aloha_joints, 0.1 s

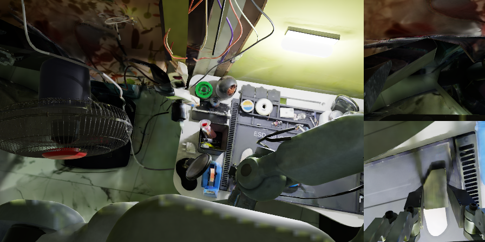R joints -144 -69 63 132 -9 -34 -40, 213 -118 13, 10 -2 -99, 18 98 0, 29. L joints 85 -25 -65 -83 -15 35 71, 424 564 161, 50 -30 -82, -51 -86 0, 101. Camera 107 36 974, 23 5 -97, 21 -98 0
[1.486, -0.442, -1.132, -1.444, -0.256, 0.603, 1.232, 1.00, -2.512, -1.209, 1.104, 2.295, -0.152, -0.587, -0.701, 0.29]

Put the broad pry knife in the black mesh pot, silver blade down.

[1.486, -0.442, -1.132, -1.444, -0.256, 0.603, 1.232, 1.00, -2.452, -1.154, 1.122, 2.331, -0.125, -0.545, -0.708, 0.00]
